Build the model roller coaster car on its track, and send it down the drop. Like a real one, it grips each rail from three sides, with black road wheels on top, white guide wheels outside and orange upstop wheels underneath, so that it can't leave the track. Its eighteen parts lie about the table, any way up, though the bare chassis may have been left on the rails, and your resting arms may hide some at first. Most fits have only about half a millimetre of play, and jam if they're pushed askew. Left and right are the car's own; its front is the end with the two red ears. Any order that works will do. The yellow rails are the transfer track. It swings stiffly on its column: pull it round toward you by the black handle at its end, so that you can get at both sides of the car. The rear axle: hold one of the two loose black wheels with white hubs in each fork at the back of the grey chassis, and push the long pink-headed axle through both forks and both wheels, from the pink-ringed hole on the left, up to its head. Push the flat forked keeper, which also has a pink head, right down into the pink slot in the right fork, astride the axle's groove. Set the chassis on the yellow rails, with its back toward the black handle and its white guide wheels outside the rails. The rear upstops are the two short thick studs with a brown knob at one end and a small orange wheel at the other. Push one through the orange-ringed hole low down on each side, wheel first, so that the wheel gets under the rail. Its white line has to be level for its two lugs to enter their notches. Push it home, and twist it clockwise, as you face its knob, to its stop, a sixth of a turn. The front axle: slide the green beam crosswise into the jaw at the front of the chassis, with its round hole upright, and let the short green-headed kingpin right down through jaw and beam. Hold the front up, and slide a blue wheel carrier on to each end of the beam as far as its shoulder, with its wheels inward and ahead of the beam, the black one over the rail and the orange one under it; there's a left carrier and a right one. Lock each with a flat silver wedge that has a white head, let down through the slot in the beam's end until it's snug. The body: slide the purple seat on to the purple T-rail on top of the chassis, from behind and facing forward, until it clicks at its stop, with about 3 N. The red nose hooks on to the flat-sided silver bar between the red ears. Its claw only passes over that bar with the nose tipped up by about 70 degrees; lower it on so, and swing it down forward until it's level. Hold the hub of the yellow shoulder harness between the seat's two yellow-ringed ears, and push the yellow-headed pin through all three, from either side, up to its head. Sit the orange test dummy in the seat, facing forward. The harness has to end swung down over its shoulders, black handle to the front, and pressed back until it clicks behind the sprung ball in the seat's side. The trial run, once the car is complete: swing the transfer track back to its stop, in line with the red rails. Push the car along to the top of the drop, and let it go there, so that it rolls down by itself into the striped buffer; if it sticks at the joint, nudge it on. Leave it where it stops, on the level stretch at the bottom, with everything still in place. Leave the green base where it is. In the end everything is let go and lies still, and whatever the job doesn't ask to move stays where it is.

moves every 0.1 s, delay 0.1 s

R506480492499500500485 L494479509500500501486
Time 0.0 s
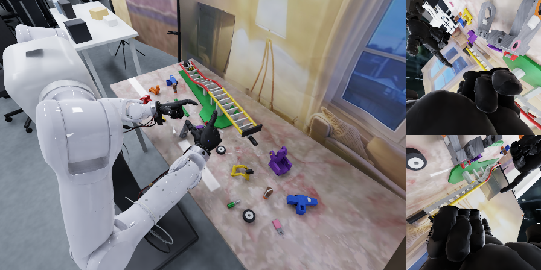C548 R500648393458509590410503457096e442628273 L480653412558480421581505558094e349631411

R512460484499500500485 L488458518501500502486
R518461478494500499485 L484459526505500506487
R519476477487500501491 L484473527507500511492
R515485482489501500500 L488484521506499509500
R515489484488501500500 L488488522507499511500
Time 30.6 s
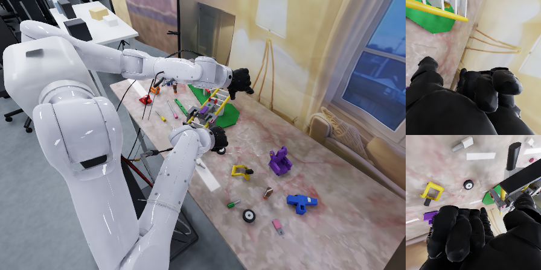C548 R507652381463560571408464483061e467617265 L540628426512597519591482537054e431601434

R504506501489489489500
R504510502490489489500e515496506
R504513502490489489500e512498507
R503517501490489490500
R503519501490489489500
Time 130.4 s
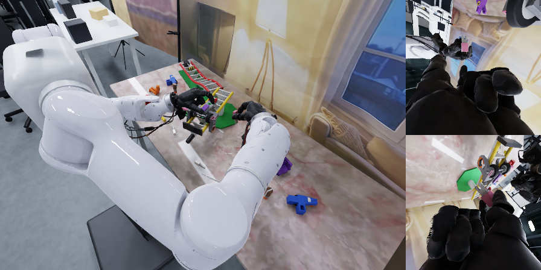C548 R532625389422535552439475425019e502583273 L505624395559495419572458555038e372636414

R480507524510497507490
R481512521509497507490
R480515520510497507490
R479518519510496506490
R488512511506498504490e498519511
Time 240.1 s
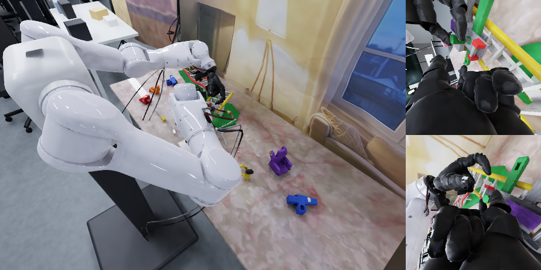C548 R499643423564575517535491407013e506602305 L512640428486499401563577490038e428599439

R501512497
R501512496
R500511496
R500510496
R500510496
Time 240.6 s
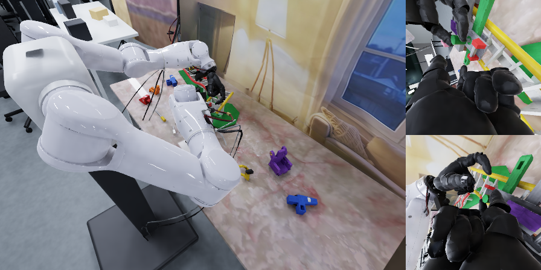C548 R499643423565574518535492407012e505602305 L512640428486499401563577490038e428599439

R500510496
R500510496
R500510496
R500510495
R500510495
R500510495
R500510495
R500510496
R500510496
R500510495
R500511495498499502491
R500513495498499504491
R500514495498499505491
R499514495498499506491
R500514494497500504504
R500513494497501502500
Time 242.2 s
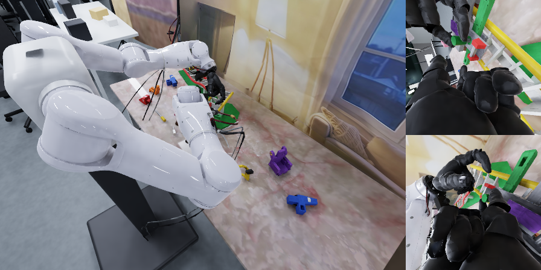C548 R499644424560577521537496407010e506602304 L512640428486499401563577490038e428599439

R500513494497501502500
R500513494497501502500
R500512494496500501500
R500512494496500501500
R500512494496500501500
R500512494497500501500
R500512494497501501500
R500512494496501501500
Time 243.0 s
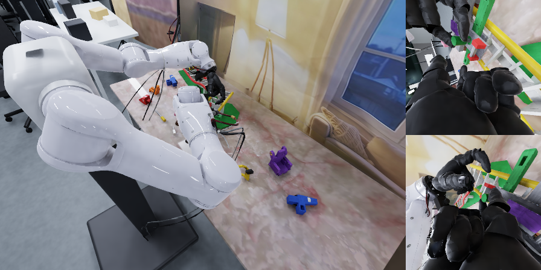C548 R499644424560577521537496407010e506602304 L512640428486499401563577490038e428599439

R500512494496500501500
R500512494497500501500
R500512494497500501500
R500512494497500501500
R500512494497501501500
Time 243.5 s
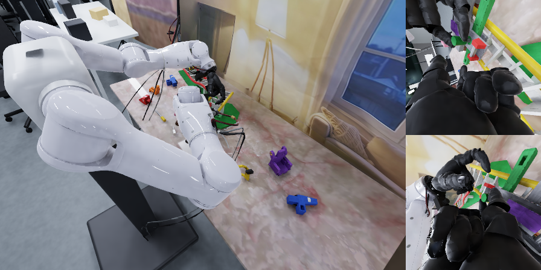C548 R499644424559578521537496407009e506602304 L512640428486499401563577490038e428599439

R500512494497501501500
R500512494496500501500
R500512494496500501518
R500512494496500501518
R500509495497501500509
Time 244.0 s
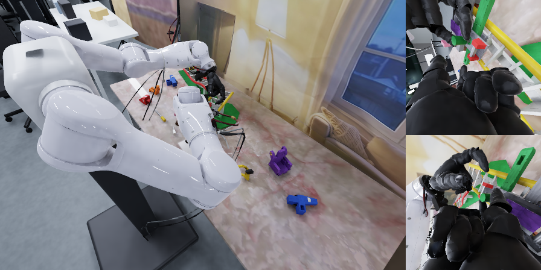C548 R499646423559579519537495407016e505602304 L512640428486499401563577490038e428599439

R503500500
hold
hold
R502492499500500500506
R501484499500500500506
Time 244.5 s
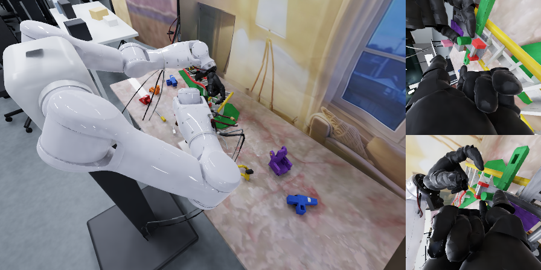C548 R499647422559579518537493407021e505602304 L512640428486499401563577490038e428599439

R501471500501500500507
R502461503502500499505
R504470504502501498500
R503485503
R501494502
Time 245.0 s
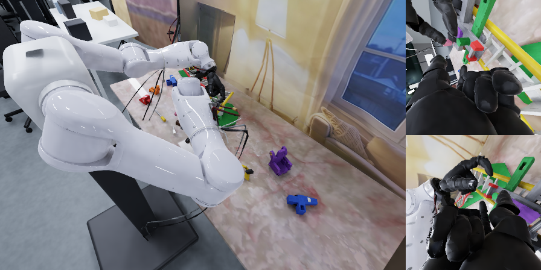C548 R499638421558579517537493407029e507600304 L512640428486499401563577490038e428599439

R501494502
R501494502
R501494502
R501496502
R500498501
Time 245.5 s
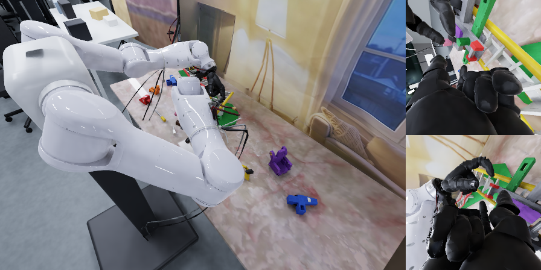C548 R499637422559579517536493407029e507599304 L512640428486499401563577490038e428599439

hold
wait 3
L492492510
L485483520
L487484520
R511491494501502500506 L489499517
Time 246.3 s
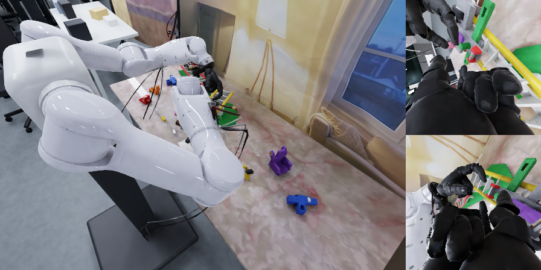C548 R499637422559579517536493407029e507599303 L507635434486499401563577490038e425599442

R521483487501505499506 L487512517
R528479484501507498500 L485517520
R517487490500504499500 L492509512
R518491487500504499505 L498502504
R523492481500505499505 Le497497505
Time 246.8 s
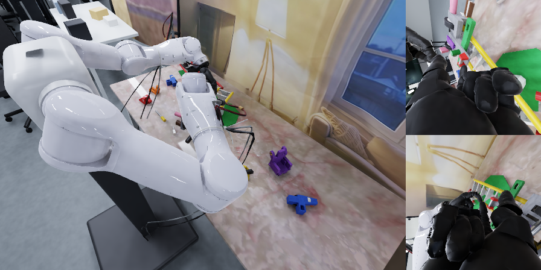C548 R508630417561578514529494405034e508596298 L503640440486499401563577490038e424599444

R529490478500507499500 Le497497505
R517494487500504500500 L498503502
R516501485501503499500
R520508479501503499500
R525512472499504500500
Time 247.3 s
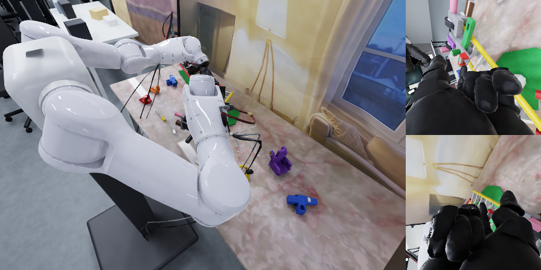C548 R518627408564576511522495403037e507592290 L503640440486499401563577490038e423598445

R515509482
R516510483499503500500
R519514479500503499500
R524518472499504499500
R513514481
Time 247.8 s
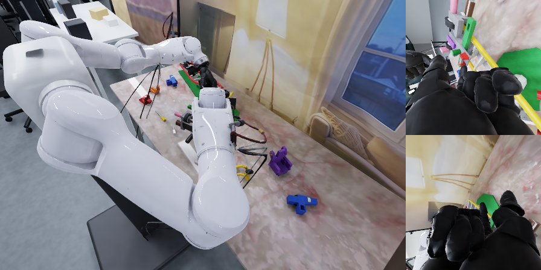C548 R528631398565576508517496402037e504589280 L503640440486499401563577490038e423598445

R514513481499502501500 Le497497505
R518515477500503500500 Le497496505
R525519470499505500500 L497504503
R513514481
R514514481499502500500 L501499499
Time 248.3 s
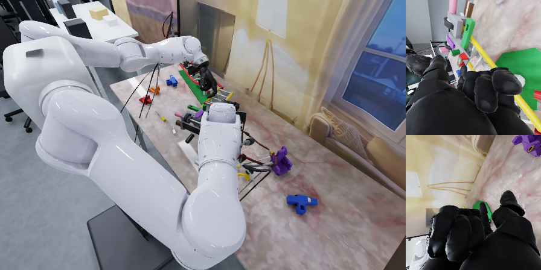C548 R536637388565575505512496401037e501586272 L503640441486499401563577490038e423597446

R518515478500502500500
R524520470499504500500
R514513481499503500500
R513514481498503500500
R518515477499503500500
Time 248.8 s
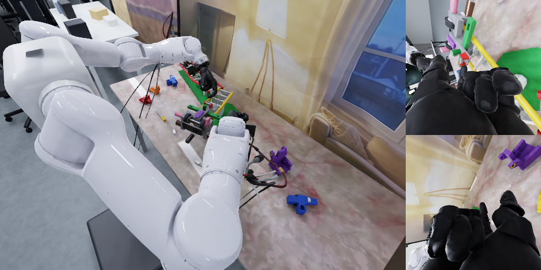C548 R544643379566575503509496400037e499583268 L503640440486499401563577490038e423596446

R523519470499504500500
R515514480
R514514481499502500500 Le497498504
R518515477500503500500 Le497497505
R523519470499504500500 L498503501
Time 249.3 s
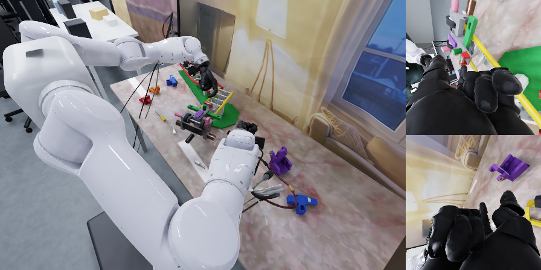C548 R554649368567574501504497400037e497582265 L503640440486499401563577490038e422596447

R514514480499503500500
R514514480499503500500 L500498499
R517515477500503500500
R522519470499504500500
R514513480
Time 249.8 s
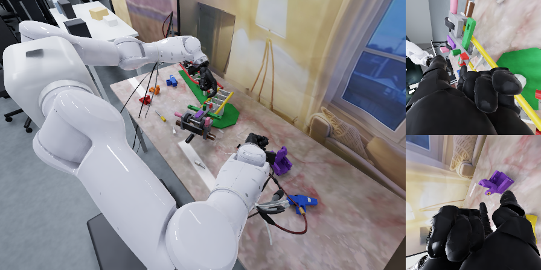C548 R562655359568574498499498400037e496582264 L503640441486499401563577490038e422596448

R513514480499503500500
R516517477500503500500
R519522470499505500500
R511515481499503500500e497508500
R508517482499503501500e497509500
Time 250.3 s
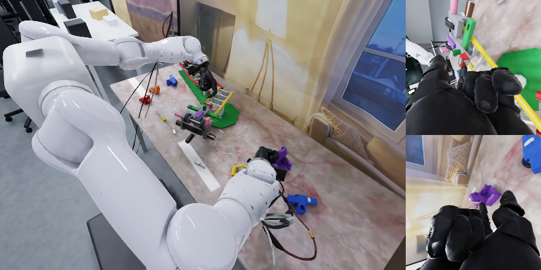C548 R571661348568573494494498400037e496583264 L503640440486499401563577490038e422596448

R511521478500505500500
R513524473500506500500
R508518481500504500500
R505516485499503500500
R505516486500503500500 Le499495504
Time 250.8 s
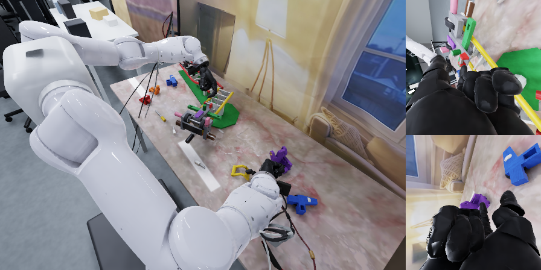C548 R576669339569572490487499401037e495587265 L503640440486499401563577490038e422595448

R504515486500503501500 Le499495504
R503513488499503501500 L498504502
R503510490
R502509492500502500500
R501509492
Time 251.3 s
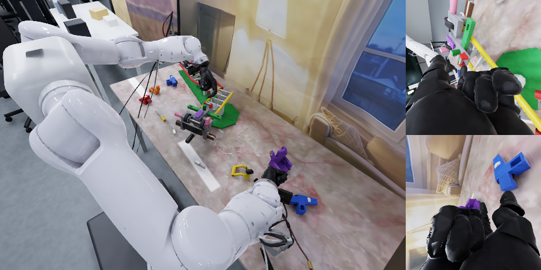C548 R578674335569572488483499401037e495589266 L503640440486499401563577490038e422594448

R500509493
R501508493499502501500
R501507493
R500506495
R499504496
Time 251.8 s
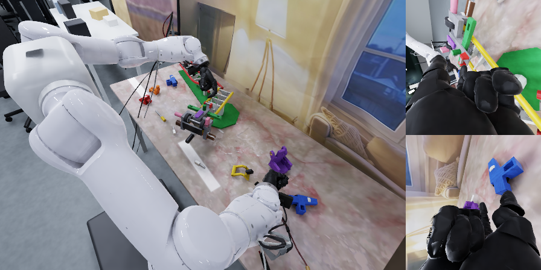C548 R579676332568572486481499402037e495590266 L503640440486499401563577490038e422594449

R499503498
R499503498
R499502498
R499502499
R499502499
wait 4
R506509497
R511515495501500500500
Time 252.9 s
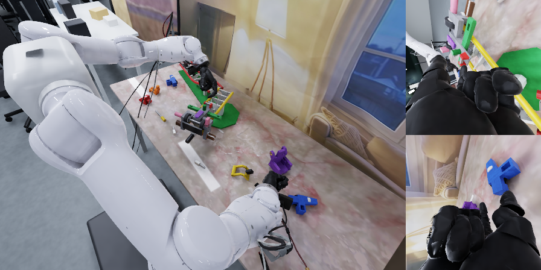C548 R579678331568572486481499402037e495591267 L503640440486499401563577490038e422594449

R512515495
R508508497
R507506498
R508506499
R508506498
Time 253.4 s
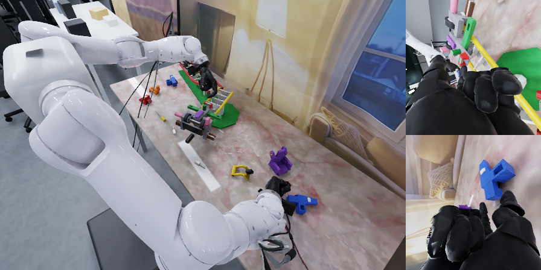C548 R583684329567572486481499402037e496596271 L503640440486499401563577490038e422594449

R507504499
R505503499
R505503500501500499496
R506503500
R506503499
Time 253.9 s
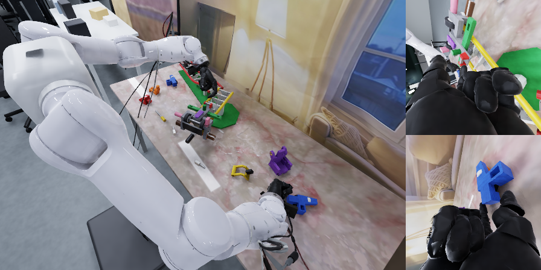C548 R586687329568572486481500402037e496599274 L503640440486499401563577490038e422594449

R505501500
R503499500500501499477
R502498501500500499477
R501498501500500500491
R502498501500500500491
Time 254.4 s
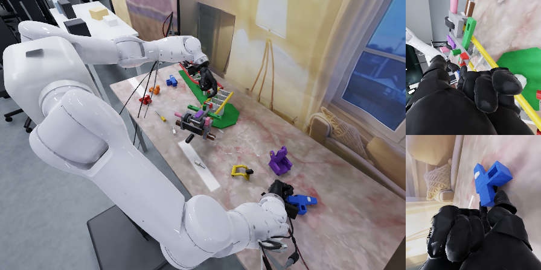C548 R587688328568572486480500402024e496600276 L503640440486499401563577490038e421594449

R502498501500500500491
R501498500
R501499500
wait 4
R496486504501500501490 L495498499502494496500
R492472508501500503490 L491496498504488492500
R494476506 L487499496504492494500e448521519
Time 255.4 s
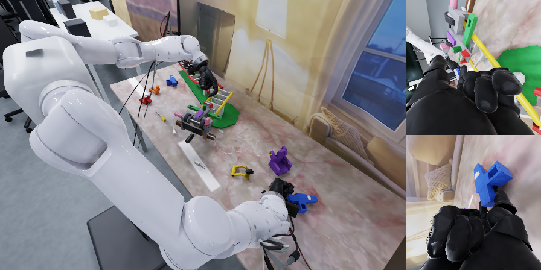C548 R586685329566573486480499402024e496598274 L503638441493501400567575496038e415597451

R492479513503501505490 L487500493503494495500
R487478519504502509490 L492497494503491493500
R487471523505501509490 L489498496503491494500
R487471523505501509490 L489497494503491494500
R487471523505501510490 L490496495504491493500
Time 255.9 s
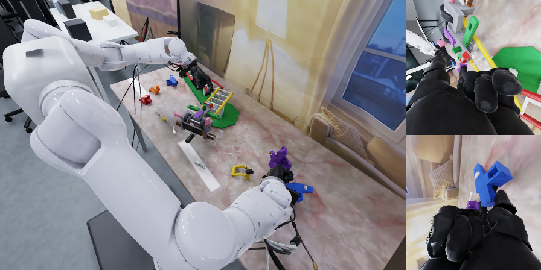C548 R580673337556582488477502403024e496590268 L499637440511507401574566513038e392604458

R487471523505501510490 L489497495504491493500
R488471522505501509490 L490498495503490494500
R487471522504501509490 L490498495503491494500
R487472522504501509490 L490498495503491494500
R487471523505501509490 L490499495503490493496
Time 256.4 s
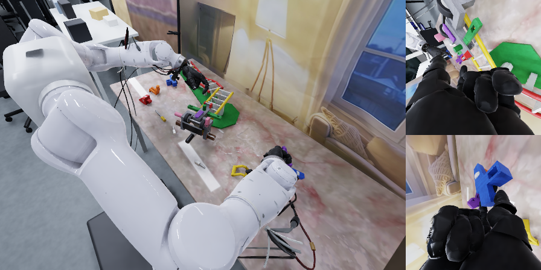C548 R573660348538592494473504404024e496585266 L495636439530511405577555531038e376606458

R487471523505501509490 L489501494504490493500
R488471522504501509490 L489502494503491494500
R488472522504501509490 L490503494503491494500
R487472523505502509490 L490505495503490494500
R486472523505501510490 L490505494503491494500
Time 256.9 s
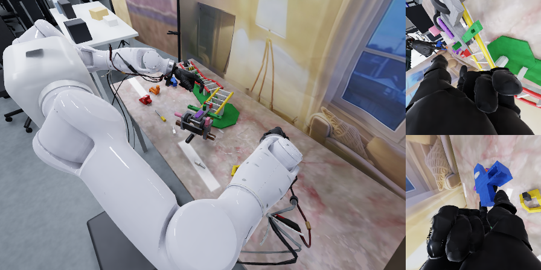C548 R566645359519598501468507405024e498583266 L491636437551511415576541551036e362606455

R485474525505501510490 L489507495503490494500
R485476526505502511490 L489508495504489494500
R485480524505501510490 L490509494503491495500
R485486526505501510490 L490509493503490493500
R482492529506501513490 L489510495504488492500
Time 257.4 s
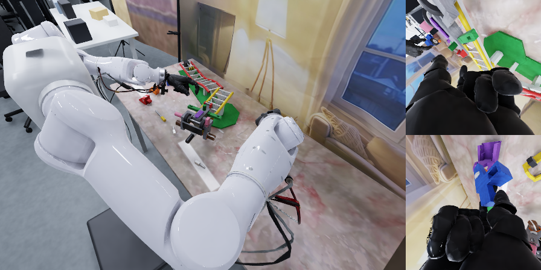C548 R559635370501600508464508407024e500584269 L487638437566510426569529566036e354607452

R486496522505501510490e503513511 L491510492501492495500
R488501521504502509490e503515512 L491511492501492495500
R483506526505502513490 L490510495504488492500
R485506521504501510490 L491511492502491495500
R487506520504502510490 L491511492501491496500
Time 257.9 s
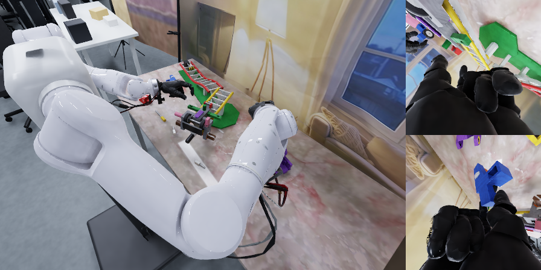C548 R551635383481597517461508409024e502590276 L482643436580505441558515580036e349612445

R484507526505502513490 L491509495503488493500
R486507522504501510490 L492512493501492495500
R486507521504502511490 L496509495500497499500
R483509525505503514490 L499502499
R485508521503501510490
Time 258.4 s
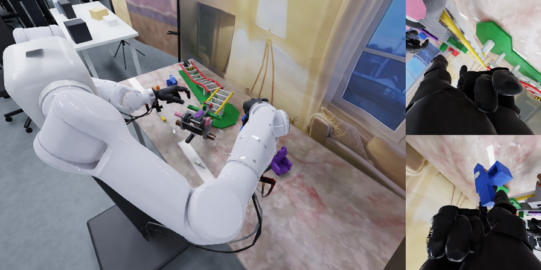C548 R544637394463589526455508411024e503595282 L479646434587500452548508587036e348617439

R486508519503501510490
R486507521504502511490
R485508521504502510490
R491506511502501506490
R493505508501500505490
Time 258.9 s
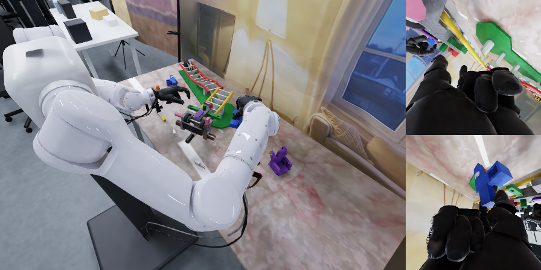C548 R537639405449580533452506412024e503601289 L479646434588501452548508587036e348617439

R493504510502501506490
R491504511502500506490
R493505508501500504490
R494504507501501504490
R494504506501501504490
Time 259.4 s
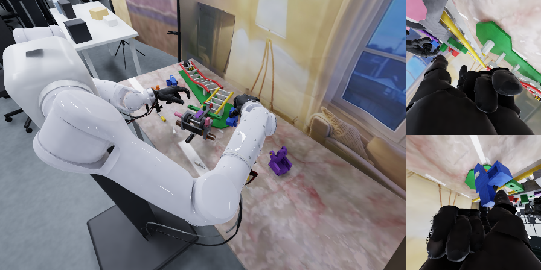C548 R534640409443574536451504413024e503603292 L479646434588501452548508587036e348617439

R495504506501500503490
R495503506501500503490
R495503505501500503490
R496503503
R498503501
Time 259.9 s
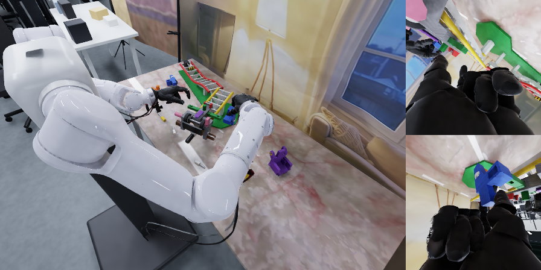C548 R533641412440571538450504413024e502604294 L479646434588501452548508587036e348617439

R498502500
R498502500
R498501500
R498501500
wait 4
L507508497
L512514494
L513516494
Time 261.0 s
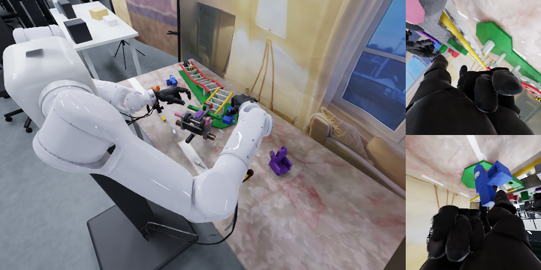C548 R532641412440571537450504413024e502605294 L481648433588501452548508587036e349619438

L511513495499501500500
L506507498
L504506498500500500491
L505506497500500500491
L506507497
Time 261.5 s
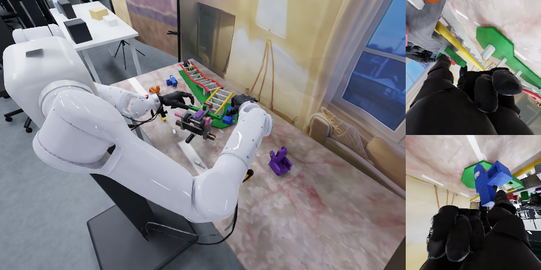C548 R532641412440571537450504413024e502605294 L485653431588500452548508587027e354623435

L505506498
L503504499500500500481
L501502499500500500481
L500501500500501500494
L500501500500501500494
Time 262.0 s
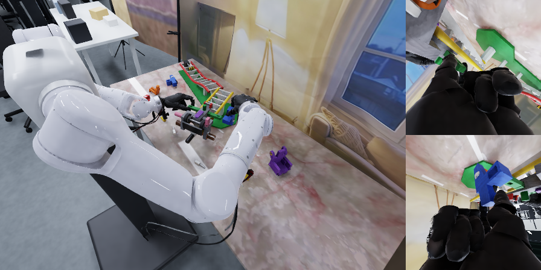C548 R532642412440571537450504413024e502605294 L486654430588500452548509587016e355624434

L500501501500500500494
hold
L500500500
L500496500505500497490
L501492500511500494490
L501494500507500496490
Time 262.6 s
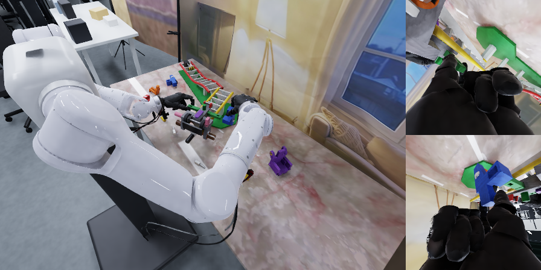C548 R532642412440571537450504413023e502605294 L486653431587500451549502587016e355624434

hold
hold
hold
R499501503497500502490
R497501505495499503490
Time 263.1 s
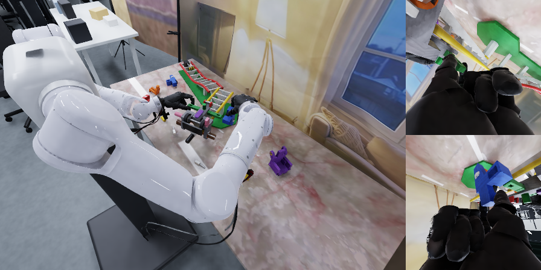C548 R532642412439570537450502413023e502605295 L486652431587500451549498587016e356624434

R496499508495499502490
R496498508495499502490
R498498506497499501490
R501498503
hold
